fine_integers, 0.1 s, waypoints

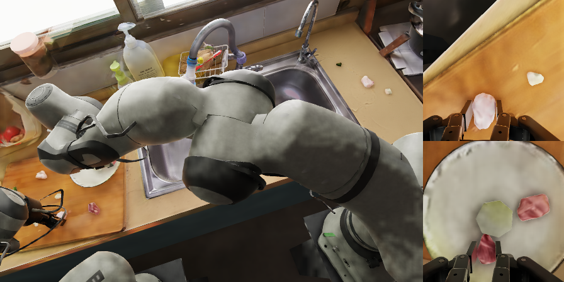R 440 336 40, -4 5 -100, 100 8 -4, 27. L 300 526 29, 0 0 -100, 67 74 0, 36. Camera -4 -2 807, 46 -2 -89, -28 -95 -12
44009,33566,4004,-20941,-22558,-169,2728,29972,52588,2906,11282,29310,-26,3593

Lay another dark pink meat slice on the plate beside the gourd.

44005,33533,3992,-21072,-22446,-182,3544,29972,52588,2906,11194,29311,-44,4
